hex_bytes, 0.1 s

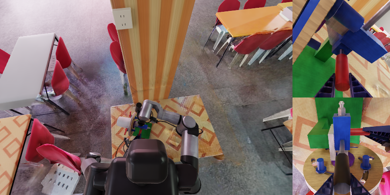R -66 1038 342, -12 99 4, -23 1 -97, 22. L -83 1203 280, 36 15 92, 73 -66 -18, 21. Camera 1314, -2 88 48, 100 2 0

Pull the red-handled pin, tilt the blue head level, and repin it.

800800800800800800E4D80C7FE83080D7FA803E0A
